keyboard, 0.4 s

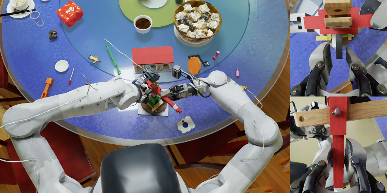R 67 944 365, -98 6 -20, 9 99 -11, 19. L -4 953 375, 38 87 32, 67 -1 -74, 25. Camera 1139, -1 93 36, 100 1 0

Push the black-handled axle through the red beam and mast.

R> x19 L> a21 r25 s19 i1 l1
